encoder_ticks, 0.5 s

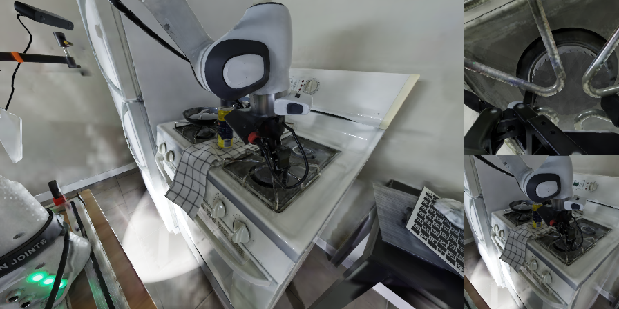R joints -2 6 -27 -133 3 151 3, 496 -279 25, 19 -12 -98, 56 83 0, 72. Camera 136 -408 282, 67 52 -53, 63 -78 4
2025,2114,1742,531,2083,3770,2078,72

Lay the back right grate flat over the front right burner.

2024,2123,1743,534,2086,3778,2076,88
